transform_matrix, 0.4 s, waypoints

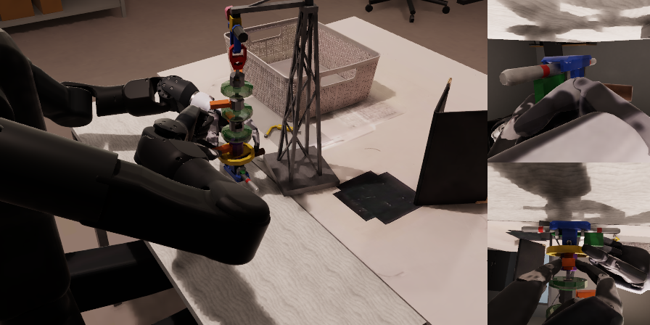R 409 4 102, 81 -7 -58, 3 100 -7, 15, tips 6 98 169, 9 138 178, -12 101 122, -23 102 121, -37 101 123. L 450 12 85, -46 -88 -9, 89 -46 3, 72, tips 29 91 164, 30 182 167, 30 111 106, 50 114 101, 65 118 97. Camera 47 -779 683, 39 72 -58, 88 -48 -1
right matrix: -0.579 0.032 0.815 0.409 -0.038 0.997 -0.067 0.004 -0.814 -0.070 -0.576 0.102; gripper: 0.015; thumb: 0.006 0.098 0.169; index: 0.009 0.138 0.178; middle: -0.012 0.101 0.122; ring: -0.023 0.102 0.121; little: -0.037 0.101 0.123
left matrix: 0.065 0.885 -0.461 0.450 0.064 -0.464 -0.883 0.012 -0.996 0.028 -0.087 0.085; gripper: 0.072; thumb: 0.029 0.091 0.164; index: 0.030 0.182 0.167; middle: 0.030 0.111 0.106; ring: 0.050 0.114 0.101; little: 0.065 0.118 0.097

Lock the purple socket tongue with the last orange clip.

right matrix: -0.550 0.008 0.835 0.428 -0.056 0.997 -0.047 -0.007 -0.833 -0.073 -0.548 0.107; gripper: 0.000; thumb: 0.006 0.097 0.169
left matrix: 0.064 0.858 -0.509 0.435 0.053 -0.512 -0.857 0.004 -0.997 0.028 -0.078 0.085; gripper: 0.056; thumb: 0.029 0.090 0.164; index: 0.030 0.181 0.167
